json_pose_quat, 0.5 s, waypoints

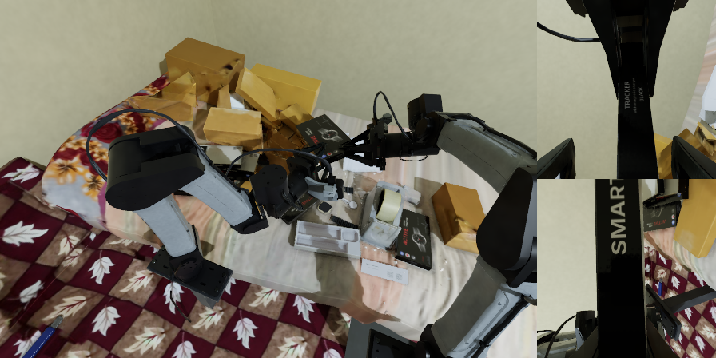R 353 -5 327, -13 93 -35, -4 -35 -93, 20. L 313 41 321, 92 -37 13, 0 -33 -95, 62. Camera -140 9 755, 60 23 -77, 37 -93 1
{"right": {"position": [0.353, -0.005, 0.327], "rotation": [0.568, -0.820, -0.019, 0.063], "gripper": 0.020}, "left": {"position": [0.313, 0.041, 0.321], "rotation": [0.321, -0.448, 0.484, -0.680], "gripper": 0.062}}

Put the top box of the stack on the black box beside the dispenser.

{"right": {"position": [0.352, -0.041, 0.321], "rotation": [0.570, -0.821, -0.012, 0.039], "gripper": 0.000}, "left": {"position": [0.280, 0.077, 0.308], "rotation": [0.366, -0.491, 0.474, -0.632], "gripper": 0.066}}
